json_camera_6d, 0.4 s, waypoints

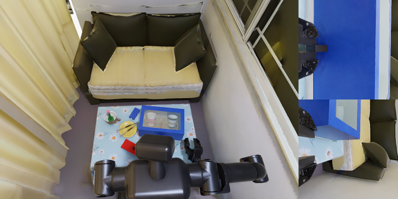R 300 288 1299, 3 -58 82, 100 4 -1, 37. L 84 315 1402, 10 -52 85, 99 10 -6, 13. Camera 1392, 1 -55 -84
{"right": {"position": [0.300, 0.288, 1.299], "rotation": [0.027, -0.816, -0.578, 0.999, 0.040, -0.010], "gripper": 0.037}, "left": {"position": [0.084, 0.315, 1.402], "rotation": [0.052, -0.848, -0.527, 0.993, 0.098, -0.059], "gripper": 0.013}}

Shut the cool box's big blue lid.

{"right": {"position": [0.300, 0.287, 1.299], "rotation": [0.027, -0.816, -0.577, 0.999, 0.040, -0.010], "gripper": 0.038}, "left": {"position": [0.084, 0.316, 1.403], "rotation": [0.055, -0.851, -0.523, 0.994, 0.099, -0.057], "gripper": 0.011}}
